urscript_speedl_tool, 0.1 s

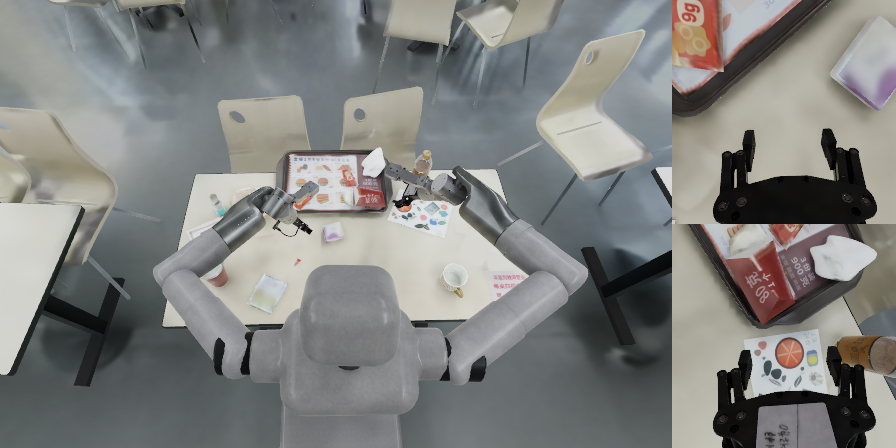R 223 1020 654, -33 81 49, 45 -32 83, 69. L -115 1137 591, 19 95 25, 80 0 -60, 61. Camera 1198, 1 89 46, 100 -1 0

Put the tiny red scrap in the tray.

speedl(in_tool([0.000, 0.000, 0.000, 0.00, 0.00, 0.00]), a=5) # right
rq_move(2) # right
speedl(in_tool([-0.121, 0.079, -0.029, 0.07, -0.29, -0.17]), a=5) # left
rq_move(28) # left
